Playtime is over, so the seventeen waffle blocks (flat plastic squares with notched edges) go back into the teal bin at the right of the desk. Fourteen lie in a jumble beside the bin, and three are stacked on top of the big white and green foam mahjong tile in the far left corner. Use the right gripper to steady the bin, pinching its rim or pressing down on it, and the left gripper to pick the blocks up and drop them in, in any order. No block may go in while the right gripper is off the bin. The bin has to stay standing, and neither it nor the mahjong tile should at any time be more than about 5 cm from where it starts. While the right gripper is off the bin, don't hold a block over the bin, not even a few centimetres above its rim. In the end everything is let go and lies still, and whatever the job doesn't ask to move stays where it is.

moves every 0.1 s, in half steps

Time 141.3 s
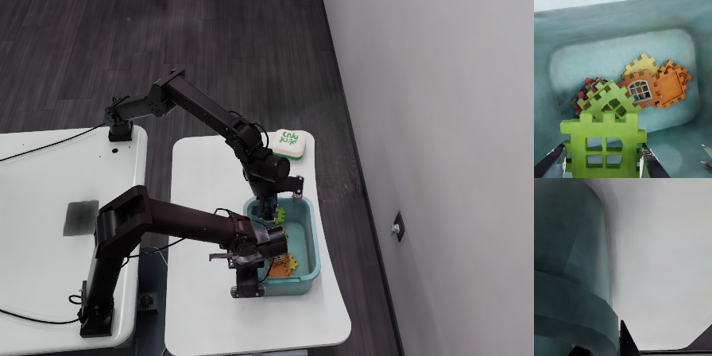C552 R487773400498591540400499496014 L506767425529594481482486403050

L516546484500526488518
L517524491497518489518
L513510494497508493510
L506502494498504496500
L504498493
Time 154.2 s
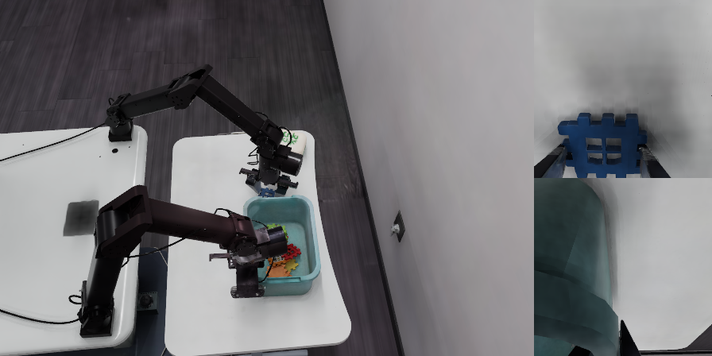C552 R487773400498591540400499496014 L501798466498600501594502466050

L499460502
L500418496499514497500
L509380489497526493500
L509366482496548491500
L502372480499564490500
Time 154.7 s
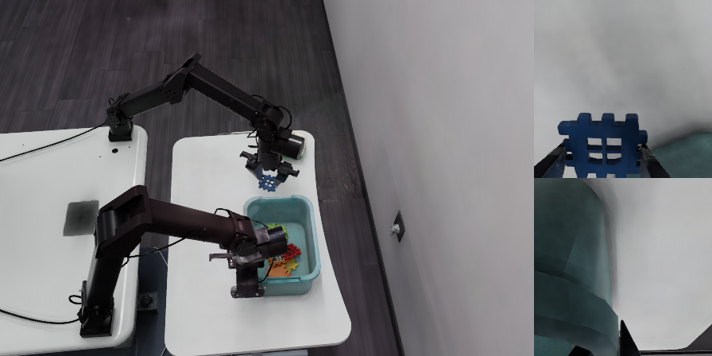C552 R487773400498591540400499496014 L503778464501600499586499449050

L498402485500558493500
L499426490500544493500
L499460497499524497500
L501478498501512498500
L501488498499506497500
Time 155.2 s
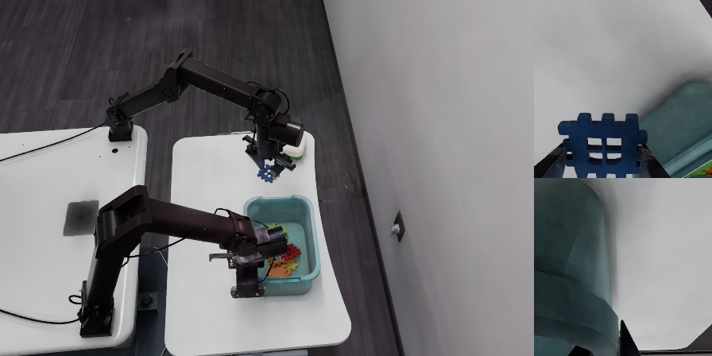C552 R487773400498591540400499496014 L502766462503600498572497431050

L501494498
L504494498
L507488497
L507490497
L504492498
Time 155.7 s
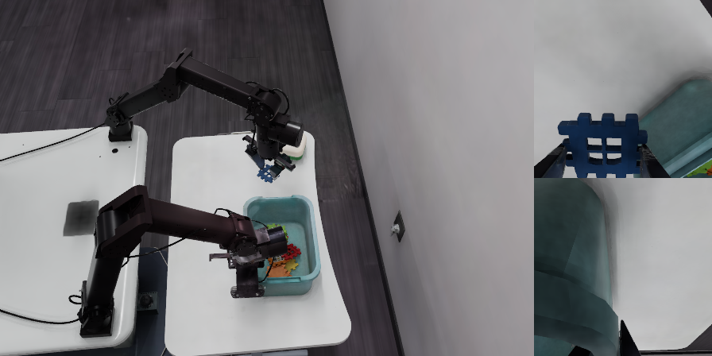C552 R487773400498591540400499496014 L503766462504600498571496430050

L503496499
hold
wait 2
L503488479498498496500
L504476458493498491500
L504472416486496485500
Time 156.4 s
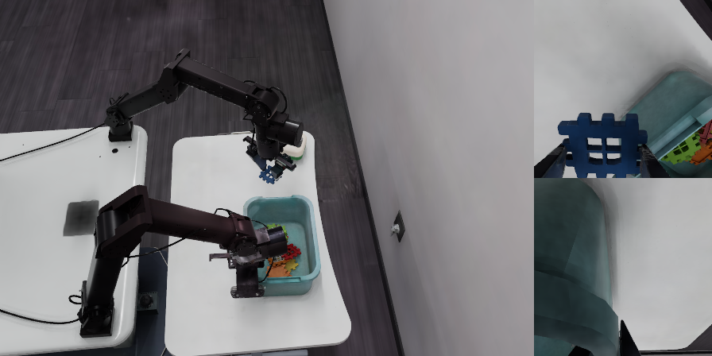C552 R487773400498591540400499496014 L504762456509599495570490430050

L504472388478494478500
L512474367471492474500
L515484362470492473500
L517512370476490478500
L518532376480490486500
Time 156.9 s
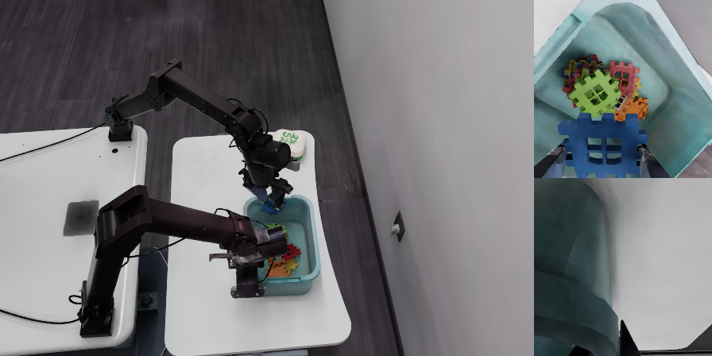C552 R487773400498591540400499496014 L505758428528594478568465435050

L519554418486492489500
L515566455490492489500
L518550481492494490518
L521524492492494490518
L514506497493496491510
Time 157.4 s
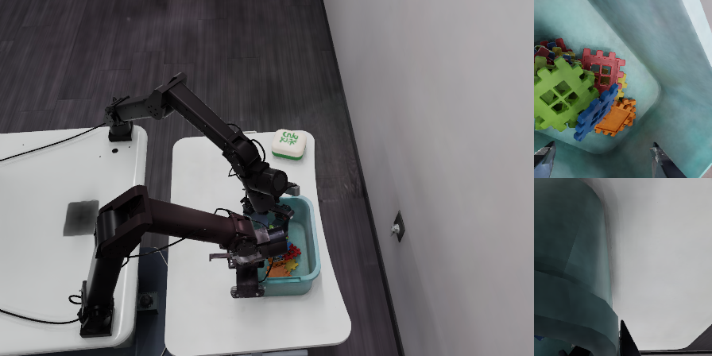C552 R487773400498591540400499496014 L507771417534590472567456440066

L508500498496496495500
L507496500
L504498500
L504498500
L504498500
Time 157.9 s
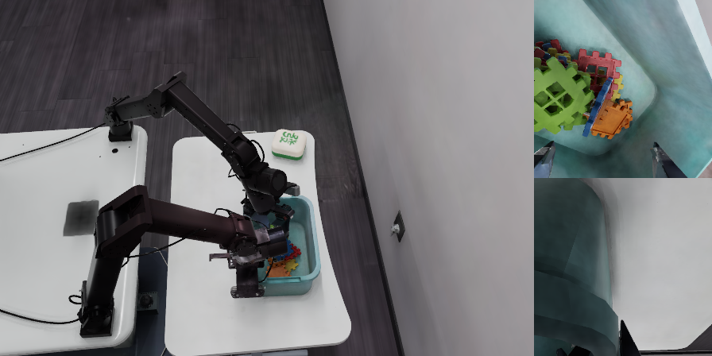C552 R487773400498591540400499496014 L508771416536589472567454442067

hold
hold
L497472517504504505500
L492446533509508508500
L476434576517516515500
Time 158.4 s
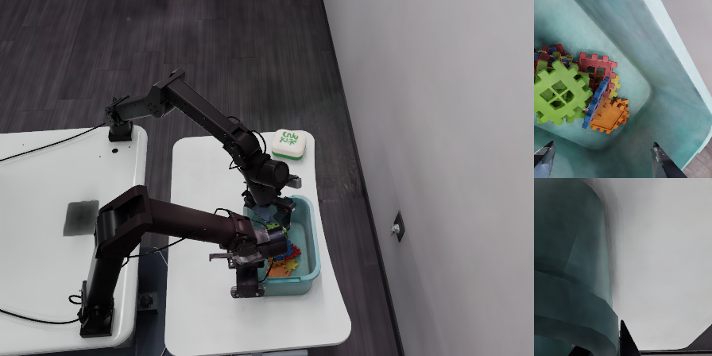C552 R487773400498591540400499496014 L508764420534590473567457439067

L461436612522522522500
L455464638525524524500
L450492650525524524500
L448508650524526526500
L446506645522528525500
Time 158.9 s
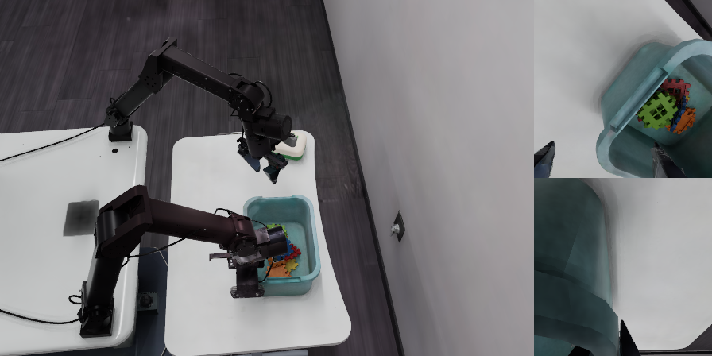C552 R487773400498591540400499496014 L500756454515598487562480424067

L449502644522528525500
L451502645523528523500
L457504619520524521500
L464504592516520516500
L476506544509512512500
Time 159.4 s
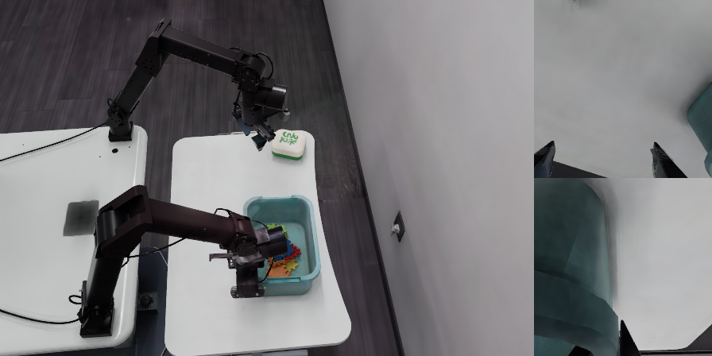C552 R487773400498591540400499496014 L492755482501600499552499415067

L485504517505506508500
L491504499501504505500
L491506499
L491506499
L491506499
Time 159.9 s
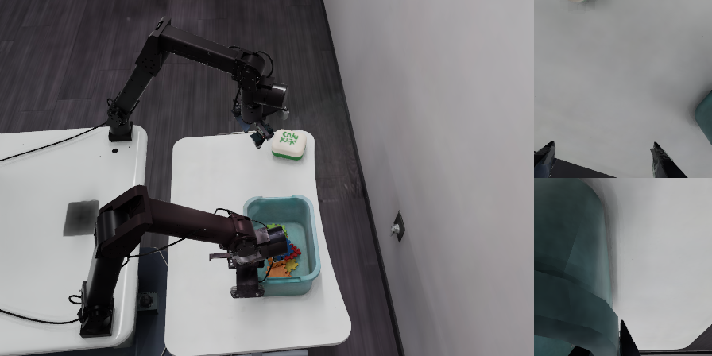C552 R487773400498591540400499496014 L491755483500600500551500414067

L493506500
L496506500
L497504498
hold
hold
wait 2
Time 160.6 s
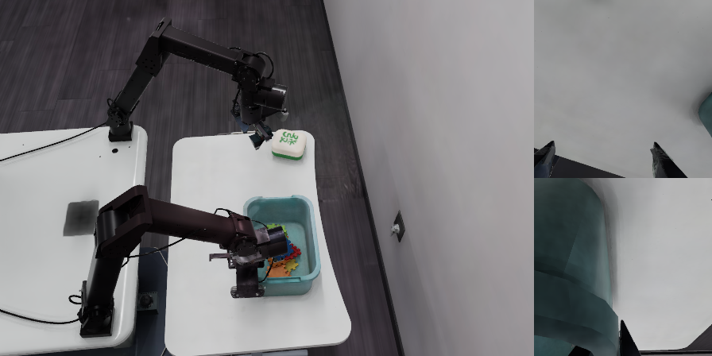C552 R487773400498591540400499496014 L490755483498600501550502413067

R499502497497502501516
R499502497497502501516
R501496503500500500510
R500492507
R501492505
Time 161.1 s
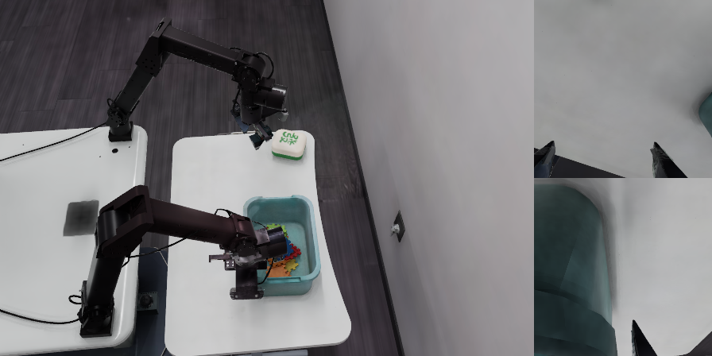C552 R487774399497593538400498497029 L490755483498600501550502413067

R501494505
R501496503
R499496502502500501516
R500494500502500501516
R500470488500500500516
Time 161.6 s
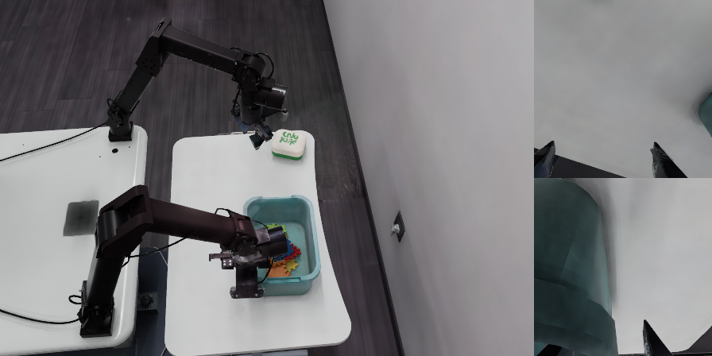C552 R487773399497592539400498497046 L490755483498600501550501413067

R500448477500500500508
R474414454501500498516
R445398439500498500513
R431420445499498502512
R434452458498496503506
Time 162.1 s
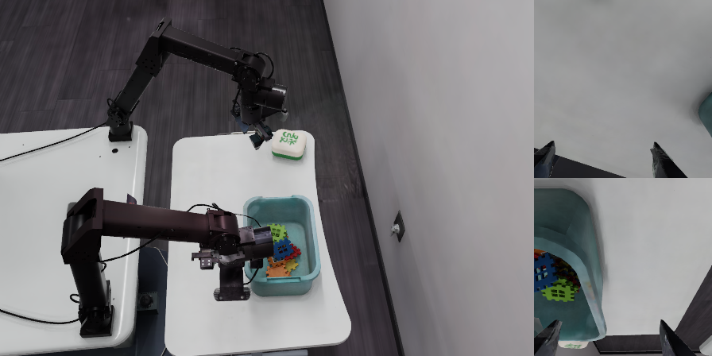C552 R479754389499592539400500498068 L490755483498600501550501413067

R459482478
R485496491
R497504498
R497504498
hold
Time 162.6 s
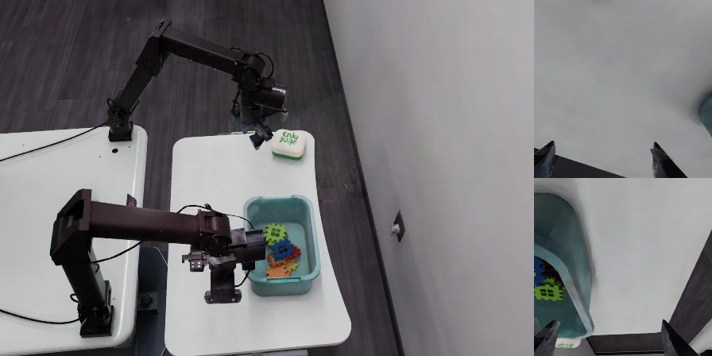C552 R475752387497592539400498496069 L490755483498600501550501413067

hold
hold
hold
hold
hold
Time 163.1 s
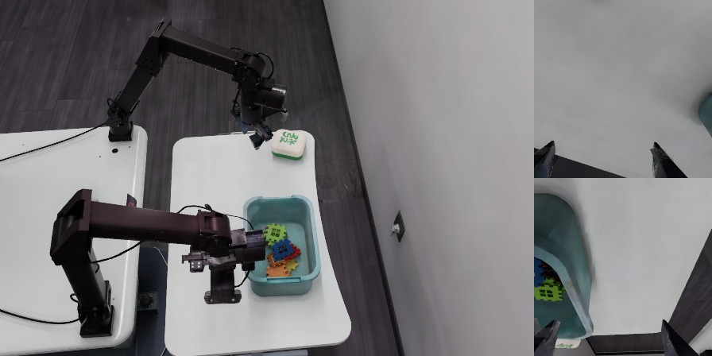C552 R475753387497592539400498496069 L490755483498600501550501413067

hold
hold
hold
hold
hold
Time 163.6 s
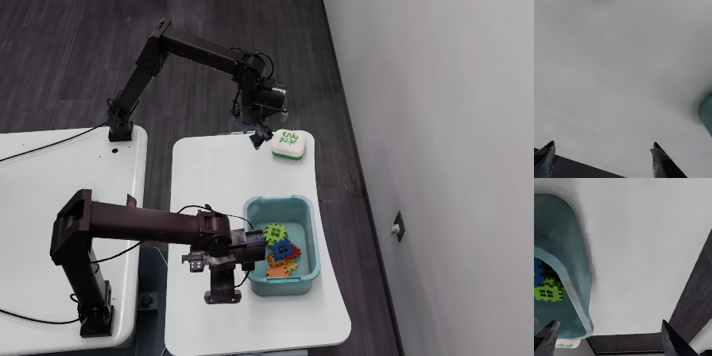C552 R475753387497592539400498496069 L490755483498600501550501413067

hold
hold
hold
hold
hold
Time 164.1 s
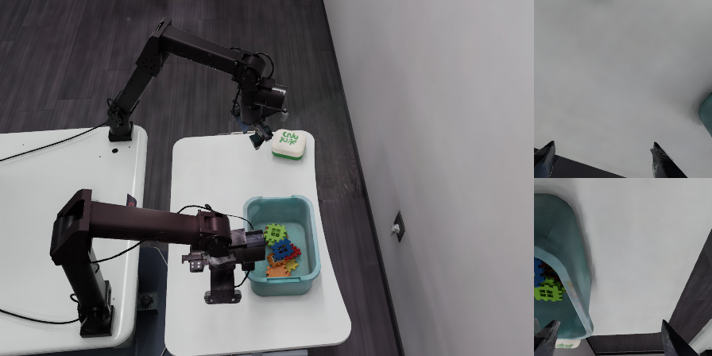C552 R475753387497592539400498496069 L490755483498600501550501413067

done
